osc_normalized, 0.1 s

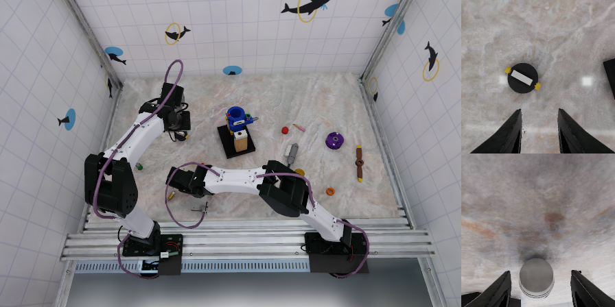R 225 149 31, 50 9 -86, 3 99 12, 46. L 402 220 154, 51 1 -86, 2 -100 0, 28. Camera -174 2 945, 49 4 -87, 0 -100 -4

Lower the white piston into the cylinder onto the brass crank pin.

[0.003, 0.000, -0.013, -0.004, -0.002, -0.001, 0.01, 0.000, 0.000, 0.000, 0.000, 0.000, 0.000, 0.40]
